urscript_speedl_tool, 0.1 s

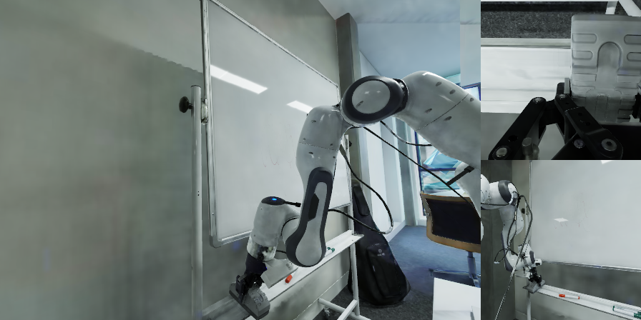R 15 391 695, -24 93 26, -74 0 -68, 58. Camera 439, 0 -8 100, 100 3 0

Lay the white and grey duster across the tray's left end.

speedl(in_tool([0.009, -0.003, -0.081, 0.00, 0.00, 0.00]), a=5)
rq_move(0)
